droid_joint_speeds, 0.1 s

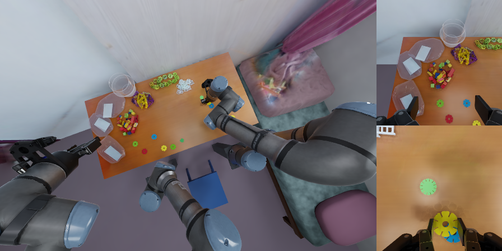R joints -64 -98 -130 -41 90 25, 442 -241 34, 1 0 -100, 0 -100 0, 41. L joints -43 -52 -111 -86 70 42, 369 369 422, 48 1 -88, 1 -100 -1, 88. Camera 249 -14 890, 9 -3 -100, -35 -94 -1

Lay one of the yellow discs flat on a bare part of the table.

[0.64, -0.17, 0.17, 0.01, 0.00, 0.64, 0.72, 0.00, 0.00, 0.00, 0.00, 0.00, 0.00, 0.00]
